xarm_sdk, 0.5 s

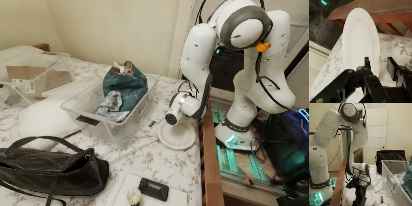R 240 -196 105, -30 -89 -33, -49 44 -75, 33. Camera 341 569 692, 16 -75 -64, -96 -26 7
arm.set_servo_cartesian([239.5, -195.9, 105.1, -113.9, -35.0, 175.6])
arm.set_gripper_position(314)

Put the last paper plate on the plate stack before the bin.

arm.set_servo_cartesian([236.3, -212.6, 84.3, -115.7, -35.5, 176.1])
arm.set_gripper_position(313)
